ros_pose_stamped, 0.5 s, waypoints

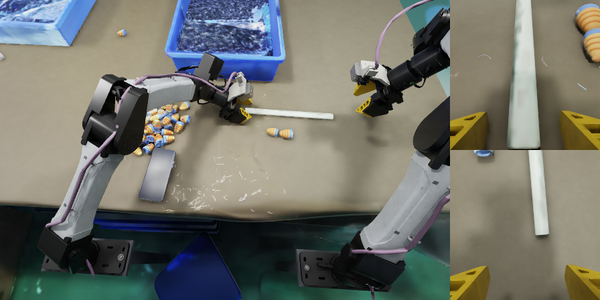R 417 -383 119, 5 45 -89, 99 -11 0, 58. L 458 -84 12, -4 -86 -51, -100 4 0, 53. Camera 3 -40 617, 45 4 -89, 5 -100 -2
right_pose: {position: {x: 0.4174, y: -0.3830, z: 0.1195}, orientation: {x: -0.725, y: -0.649, z: -0.172, w: 0.156}}
right_gripper: {position: 0.0579}
left_pose: {position: {x: 0.4576, y: -0.0835, z: 0.0118}, orientation: {x: 0.601, y: -0.626, z: 0.344, w: 0.359}}
left_gripper: {position: 0.0527}

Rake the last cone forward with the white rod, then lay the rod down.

right_pose: {position: {x: 0.4175, y: -0.3830, z: 0.1195}, orientation: {x: -0.724, y: -0.650, z: -0.172, w: 0.157}}
right_gripper: {position: 0.0580}
left_pose: {position: {x: 0.4569, y: -0.0835, z: 0.0093}, orientation: {x: 0.602, y: -0.626, z: 0.342, w: 0.359}}
left_gripper: {position: 0.0000}
